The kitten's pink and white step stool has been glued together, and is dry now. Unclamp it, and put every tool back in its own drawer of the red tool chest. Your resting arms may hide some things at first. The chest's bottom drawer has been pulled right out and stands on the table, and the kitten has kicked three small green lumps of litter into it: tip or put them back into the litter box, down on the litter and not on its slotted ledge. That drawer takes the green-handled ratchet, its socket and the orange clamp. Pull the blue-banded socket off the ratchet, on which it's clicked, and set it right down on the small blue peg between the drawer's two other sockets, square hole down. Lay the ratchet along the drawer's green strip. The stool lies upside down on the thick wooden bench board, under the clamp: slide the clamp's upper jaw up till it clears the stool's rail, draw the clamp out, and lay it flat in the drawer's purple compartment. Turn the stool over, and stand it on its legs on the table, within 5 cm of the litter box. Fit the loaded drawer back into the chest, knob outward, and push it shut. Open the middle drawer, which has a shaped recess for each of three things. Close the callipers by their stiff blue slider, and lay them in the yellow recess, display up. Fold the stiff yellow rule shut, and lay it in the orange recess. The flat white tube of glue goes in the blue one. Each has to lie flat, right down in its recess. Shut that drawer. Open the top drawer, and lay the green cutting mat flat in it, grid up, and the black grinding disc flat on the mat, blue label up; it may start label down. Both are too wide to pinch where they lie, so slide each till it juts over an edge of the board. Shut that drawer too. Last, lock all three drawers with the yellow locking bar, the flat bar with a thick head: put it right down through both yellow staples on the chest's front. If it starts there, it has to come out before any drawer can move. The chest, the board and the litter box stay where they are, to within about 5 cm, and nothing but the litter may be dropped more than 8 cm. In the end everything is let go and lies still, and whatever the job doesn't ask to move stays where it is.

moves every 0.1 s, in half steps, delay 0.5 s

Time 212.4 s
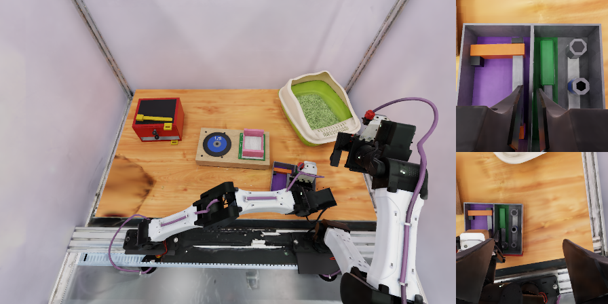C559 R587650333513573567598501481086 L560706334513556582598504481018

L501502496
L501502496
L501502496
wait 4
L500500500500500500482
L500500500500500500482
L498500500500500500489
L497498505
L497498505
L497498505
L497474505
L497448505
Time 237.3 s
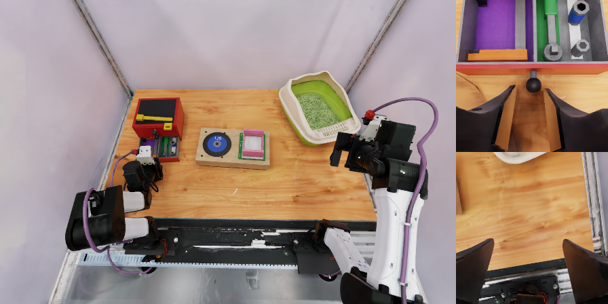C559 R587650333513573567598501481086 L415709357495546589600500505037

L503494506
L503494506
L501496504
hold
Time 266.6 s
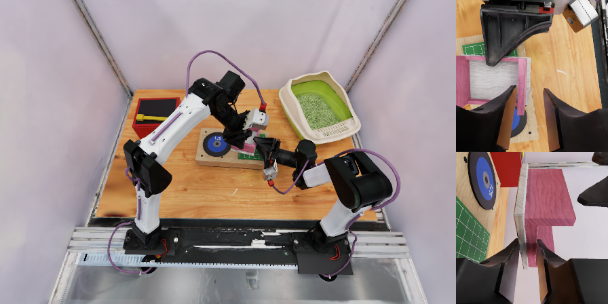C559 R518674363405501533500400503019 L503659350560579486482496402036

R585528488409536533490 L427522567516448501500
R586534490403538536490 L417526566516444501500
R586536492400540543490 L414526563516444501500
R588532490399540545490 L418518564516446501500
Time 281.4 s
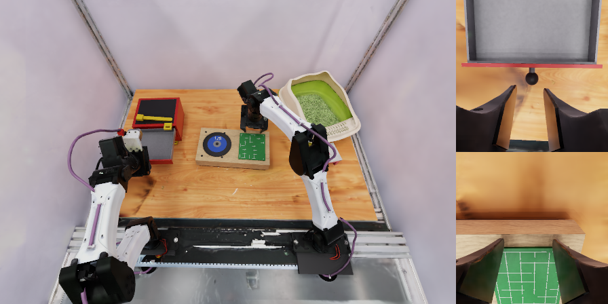C559 R520695395503593537600500491060 L415681343496575566600501504036

R493520420487496498500
R493520420487496498500
R493520420487498498500
R495520432487498498500
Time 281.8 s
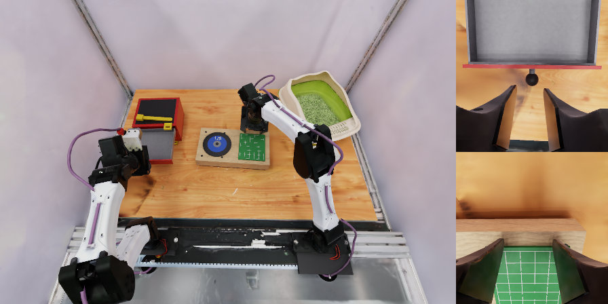C559 R520695393503591541600501490060 L415681343497575566600501504036

R498520443486498499500
R500518455486498499500
R500518457486498499500
R503512471486498499500
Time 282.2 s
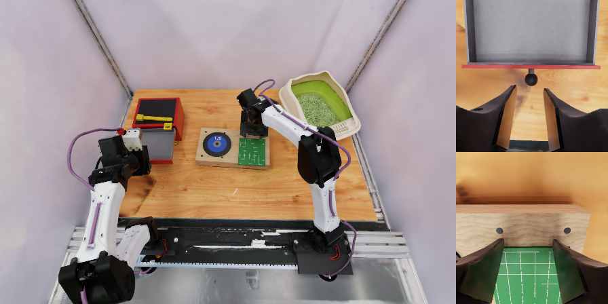C559 R519695387503591542600501491060 L415681343497575566600501504036

R506506487486498499500
R506500501487498498500
R505494517490498500500
R503486526494498501505
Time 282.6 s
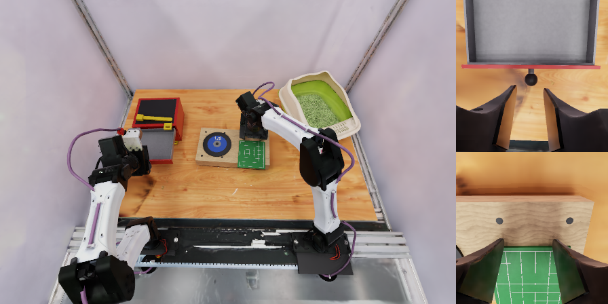C559 R519695385503591542600501491060 L415681343497575566600501504036

R506476529496498501505
R508462521498500502520
R507454513500500502517
R507456503500498502512
R506462501500498502507
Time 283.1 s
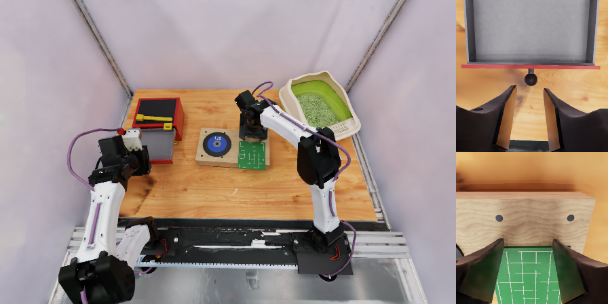C559 R518695385504593537600499492061 L415681343497575566600500504036

R505464503500498502506
R503462506500498502505
R501460508
R501466508
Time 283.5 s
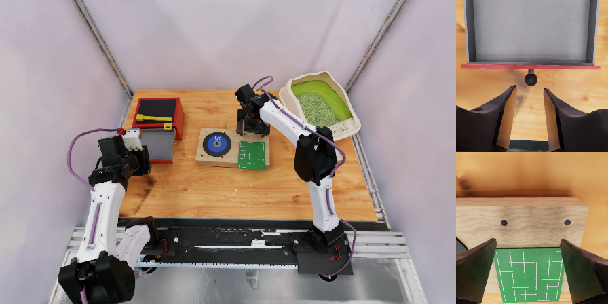C559 R519690387504593536600499491081 L415681343497575566600500504036

R503476504
R503484504
R503488506
R501492506
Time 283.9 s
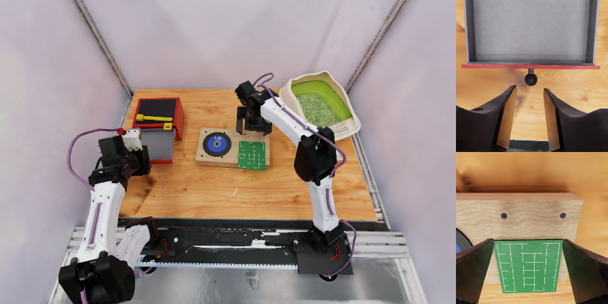C559 R519685387504593536600499492087 L415681343497575566600500504036

R500494508
R500494510
R500492510
R500494510
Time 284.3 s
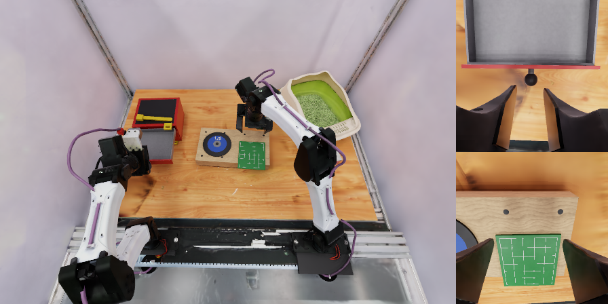C559 R519683386505593535600498492087 L415681343497575566600500504036

R500494510
R501498508
R501498506
hold
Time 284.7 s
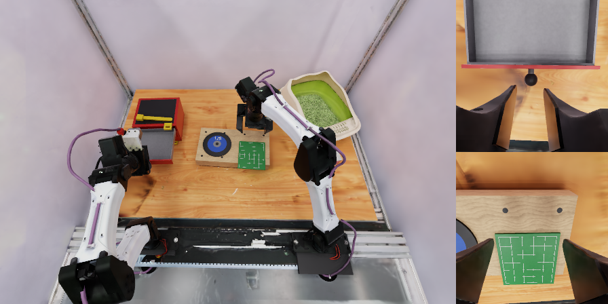C559 R519683386505594535600498492087 L415681343497575566600500504036

hold
hold
R502482477509490506500 L530506488506494497500
R504464455517478513500 L563512476509488494500
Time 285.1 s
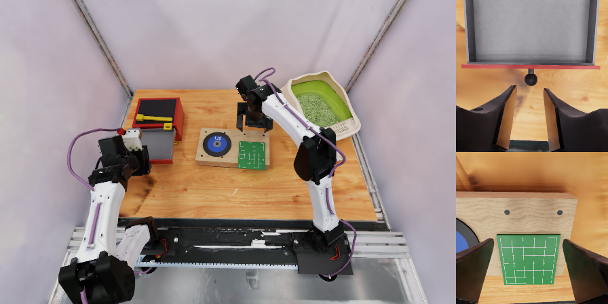C559 R519682387504593536600499492087 L415681343497575566600500504036

R505438420528460521500 L587518474513482492500
R497390409547446532500 L585520476512472490500
R488364413562438539500 L566522492512462488500
R484364415566434539500 L556520504515456485500
R480382416567432532500 L567520520523450479500
R480398412566430526500 L584518533530446474500
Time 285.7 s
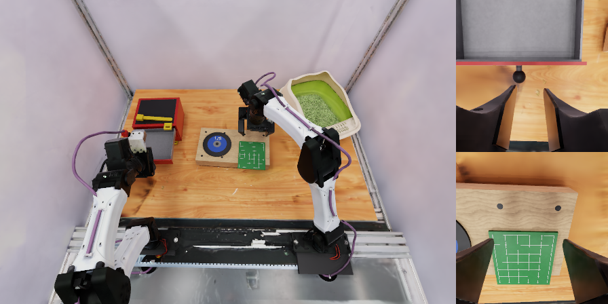C559 R523685379501594533600499499087 L425681341502572570600498500036

R481408408565432522500 L578514534529450472500
R482406406569434520500 L559508532531450472500
R483412418564442517500 L550498527535452469500
R481426430557450514500 L557492522538456464500
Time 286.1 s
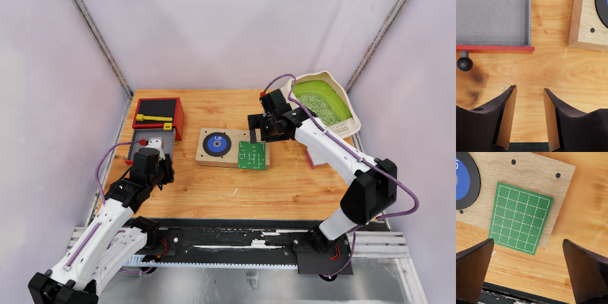C559 R526666363474580554596512527087 L440684338502568573599490507036

R480454459538464509500 L564498515534462465500
R478480482523476504500 L556502514532464466500
R479498494511486502500 L552498515532466466500
R481504497507490503500 L554498514532468464500
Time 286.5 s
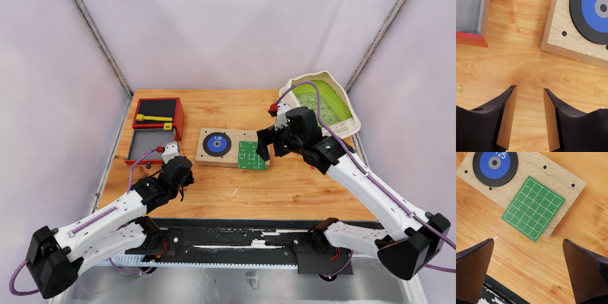C559 R528653347450559563582509556087 L455689340498562578596478519036

R483504497505492503500 L561500513533470459500
R485504497505492503500 L565500512534470455500
R487502496505494503500 L561496511532472455500
R491496498503496504500 L555492510530474456500
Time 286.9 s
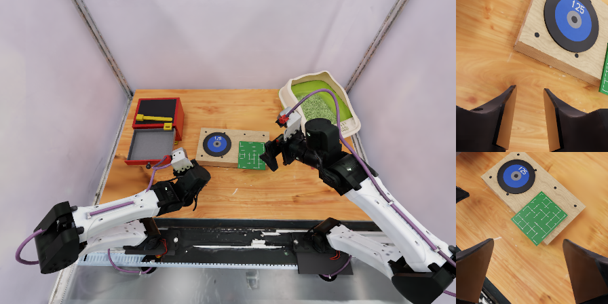C559 R527647342441549565575501567087 L468690340500553585589461525036

R496494499 L571490511532476443500
R500492500 L593490509536476430500
R502494500 L619492506537476416500
R502496500 L636484507537478402500
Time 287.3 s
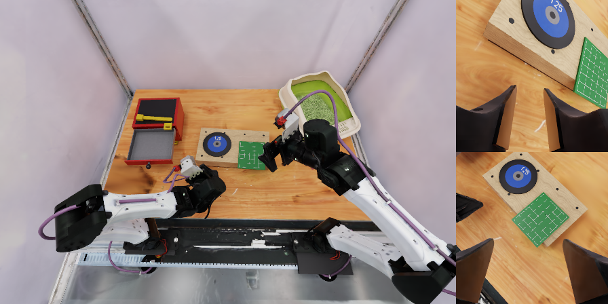C559 R526648342439548563573501569087 L480693340502544590578444526036

L640466510534478390500
L634460512532480386500
L593456529524482410500
L556458549518484434500
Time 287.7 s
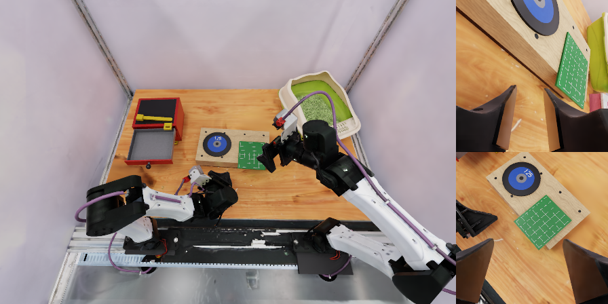C559 R525648342438547563572501570087 L493699340506534594562425523036

L518460562513484459500
L501468571508486476500
L495486552504490491500
L497498529
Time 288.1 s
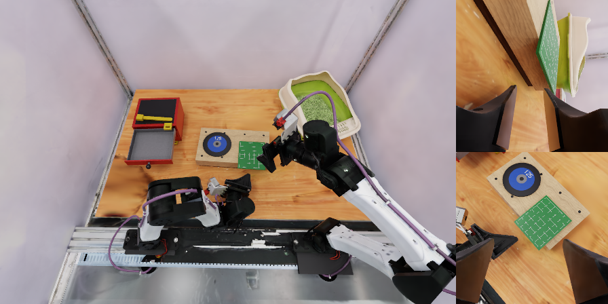C559 R525648342438547563572501570087 L516700341514518597522404515036

L502506510
L503510506501500506500
L503510504500500508500
L503510504500500508500
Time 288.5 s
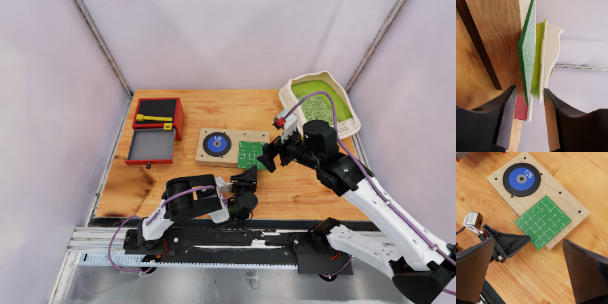C559 R525648342438547563572501570087 L518694349511511599501401511036

L501508504499498506500
L500508502499498506500
L498510502
L496508501
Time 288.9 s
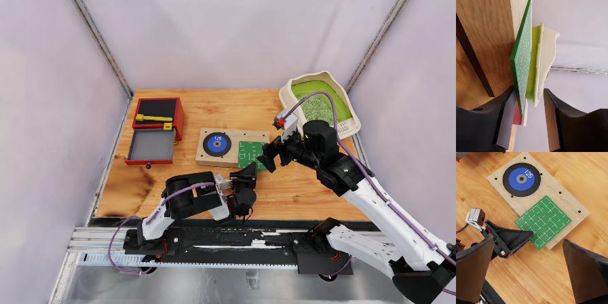C559 R525648342438547563572501570087 L518694350511510599500401510036

L496506501
L496502501
L496500501
L496498503
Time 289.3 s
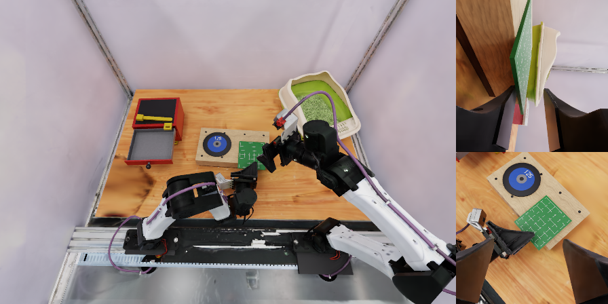C559 R525648342438547563572501570087 L519694350511511599502401510036

L496498501
L496498503
L496498503
L496498501
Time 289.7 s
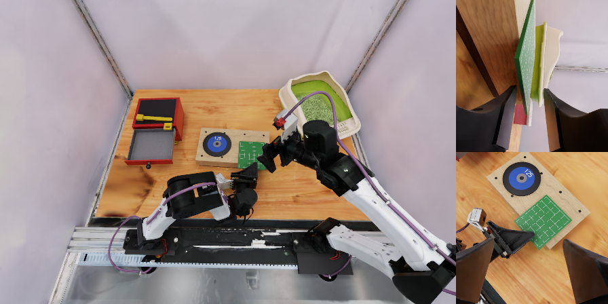C559 R525648342438547563572501570087 L519695350511511599504401511036

L498498502
L498498500
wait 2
L500498500500500498464
L500498500500500498464
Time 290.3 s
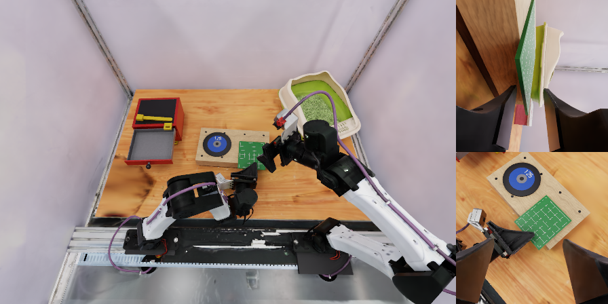C559 R525648342438547563572501570087 L519695350511511599504401511036

L500498500500500498476
hold
hold
hold
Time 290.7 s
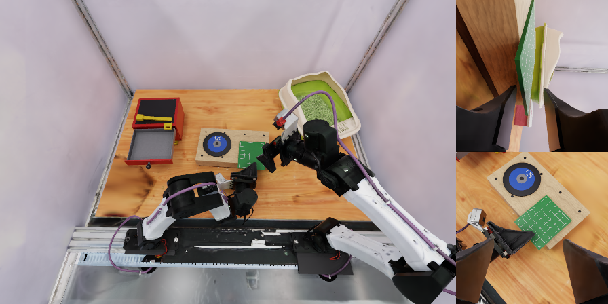C559 R525648342438547563572501570087 L519695350510511599503401511015

L498476500
L496448501
L456436502496500509496
L415430504492498512496
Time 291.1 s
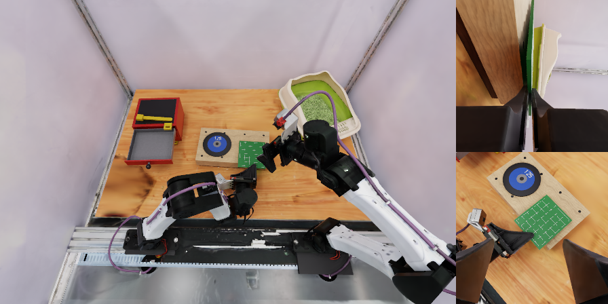C559 R525648342438547563572501570087 L519695350510511599502401511004

L371446504486498515496
L350462504483498515496
L345478500478498514496
L347488496476500513496
L349494496475502509496
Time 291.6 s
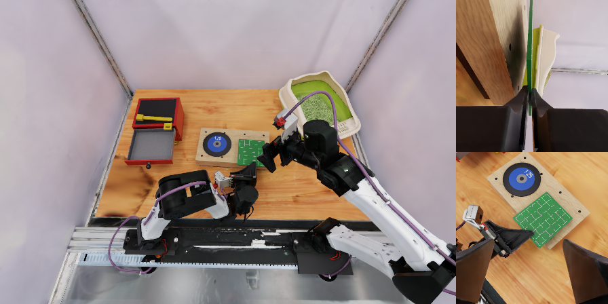C559 R525648342438547563572501570087 L514688351508513599506401512004

L348500494473504509496
L352498493473506507496
L360492490472508505496
L367488486472512505496
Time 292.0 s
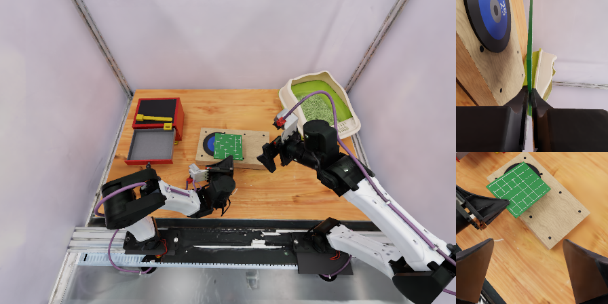C559 R525648342438547563572501570087 L489679353502520598511403520004

L375490485471516506496
L379508484472518505496
L388510488477522498496
L397502493486526490496
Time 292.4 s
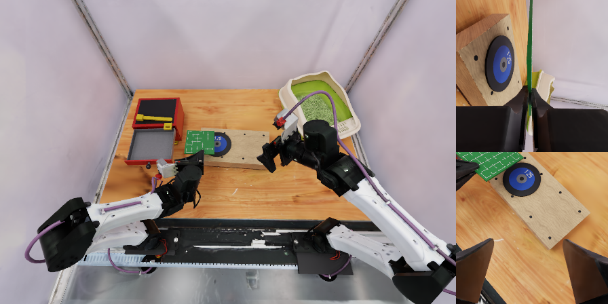C559 R525648342438547563572501570087 L461671355496527596506404528004

L404488498495532485496
L434472504507538484496
L459460512516542489496
L497456515522538498496
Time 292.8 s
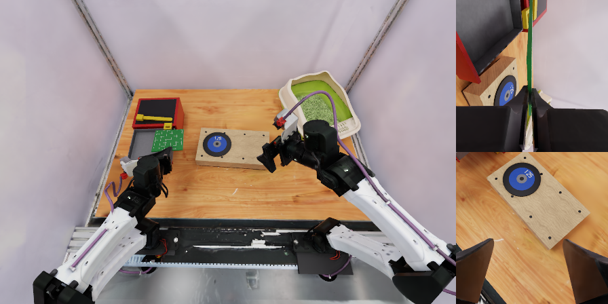C559 R525648342438547563572501570087 L432669354486538592502408539004

L511448516525530505496
L519448517524522510496
L515448517522518510496
L512450518520514510496
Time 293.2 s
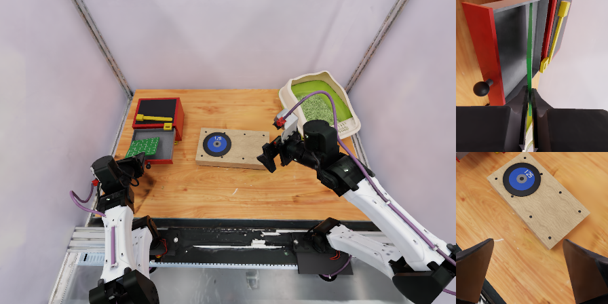C559 R525648342438547563572501570087 L411674352491549586490413549004

L509450517520514510496
L507454517520510510496
L503462514516508509496
L502476510511504506496
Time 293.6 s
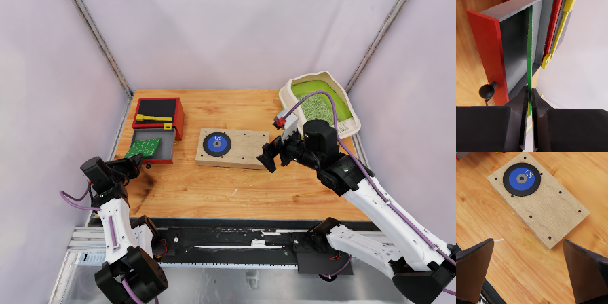C559 R525648342438547563572501570087 L411675352499549587491413548004

L499486506507502503496
L498494502
hold
L498504498
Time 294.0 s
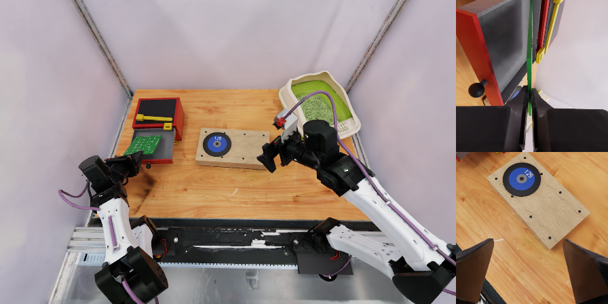C559 R525648342438547563572501570087 L412670354501542591496409542004

L498506498
L498506498
L500504500
L500504500
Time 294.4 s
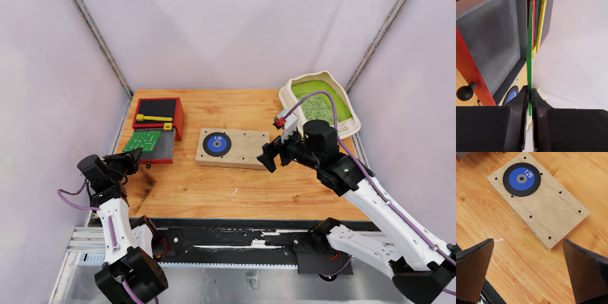C559 R525648342438547563572501570087 L412668354502540592498408540004

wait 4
L501520506
L503532514
L501542518
L503542514
L500544508
L496534509
L496534509
L498538509
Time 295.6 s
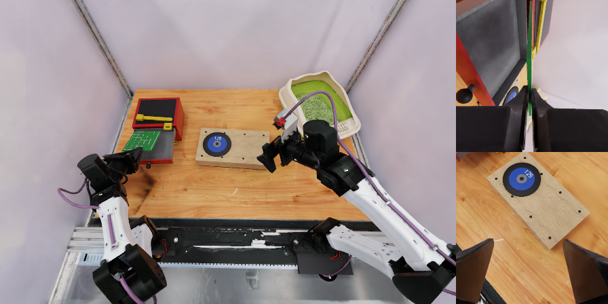C559 R525648342438547563572501570087 L412669356503539592498408539004

L499536506
L500534508
L499534506
L499530504
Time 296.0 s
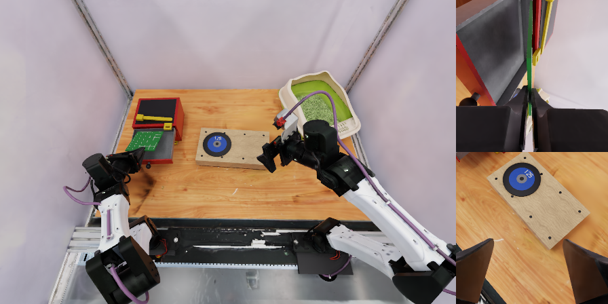C559 R525648342438547563572501570087 L412673358503540592498408540004

L498526498
L499520496
L499522494
L501524494496496499496
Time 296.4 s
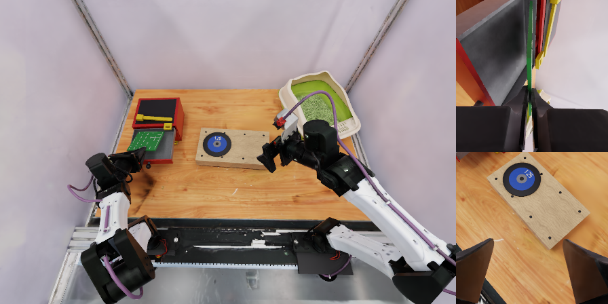C559 R525648342438547563572501570087 L412675360503540592498408540004

L501524494496496499496
L501522494496496499496
L499514496
L498504498
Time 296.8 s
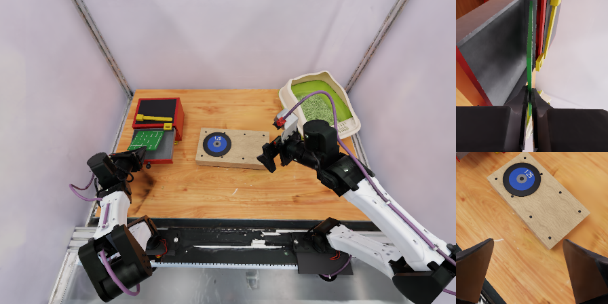C559 R525648342438547563572501570087 L412676360503539592499408539004

hold
hold
hold
L501502506
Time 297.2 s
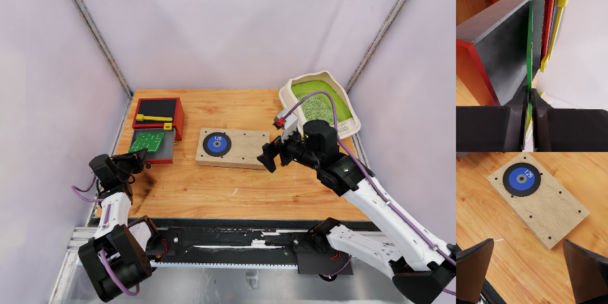C559 R525648342438547563572501570087 L412678360502540592498408540004

L502502512
L500502512
L500502508
L499498504498500498514
L499494504498500498511
L499492506496500499517
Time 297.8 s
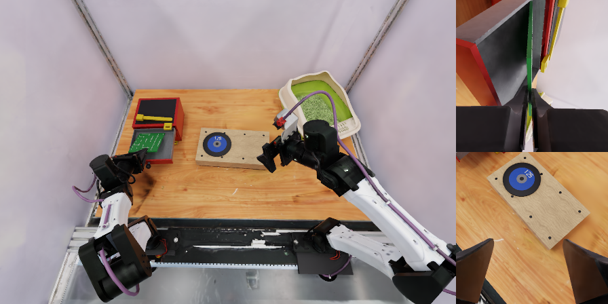C559 R525648342438547563572501570087 L412678360501540592498408540004

L499490506492500500507
L499498506479500498507
L497500507467500498500
L495508505457500500500
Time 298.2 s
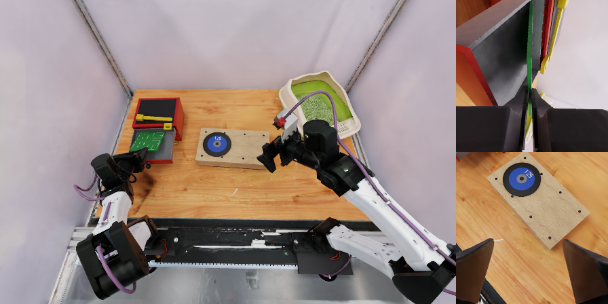C559 R525648342438547563572501570087 L412679361501540592498408540016

L496520499449502501500
L496532491445502500500
L497536484443502500500
L499536482441502501500
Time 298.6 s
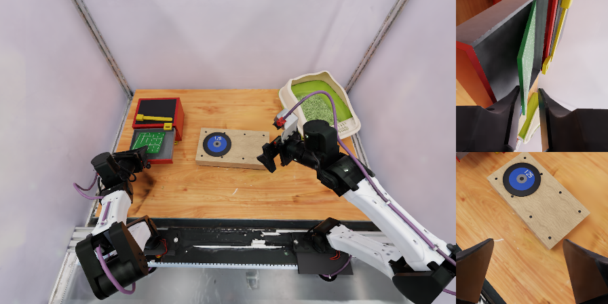C559 R525648342438547563572501570087 L412678362502546589497411546023

L499532482443502500500
L499530482445502500500
L498528478447502502500
L500520478460502501500
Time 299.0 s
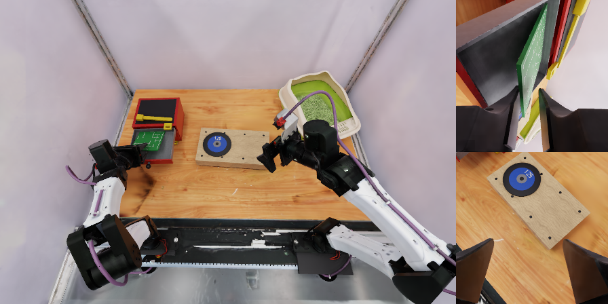C559 R525648342438547563572501570087 L412680363502562578496422562023

L500510480474502503500
L500492469482500501500
L499478460484500501500
L499458453486500501500
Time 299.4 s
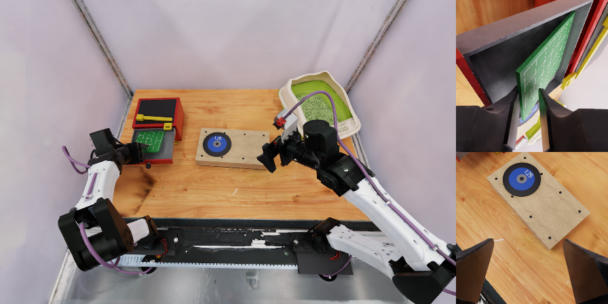C559 R525648342438547563572501570087 L411684363503579561496439579023

L498434458492502501500
L511420472495510505500
L525420481493518507500
L537448489489522508513
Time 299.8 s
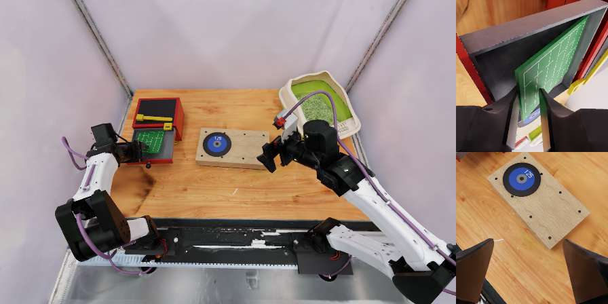C559 R525648342438547563572501570087 L412685361503584553496447585024

L541476492486524511513
L530500486485518507510
L513508483485510505500
L499502484489504504500
